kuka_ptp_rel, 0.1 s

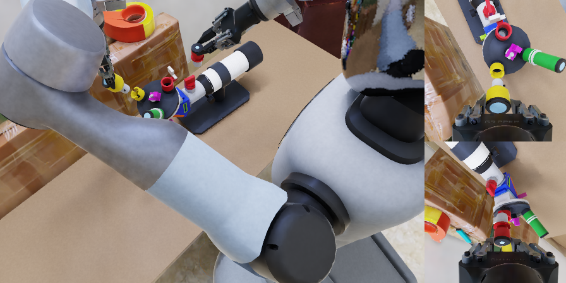R joints -86 -35 60 132 -67 20 -7, 445 -74 814, 54 51 -67, -74 66 -9, 30. L joints 117 74 -74 -67 -46 3 73, 581 116 744, -1 -2 -100, -88 48 0, 45. Camera -15 357 1415, 36 -37 -86, -72 -70 0

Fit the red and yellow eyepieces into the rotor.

R: GRIP(0.4)
L: PTP_REL {A1 0.06, A2 0.17, A3 0.03, A4 -0.16, A5 -0.03, A6 0.07, A7 -0.25}
L: GRIP(0.0)
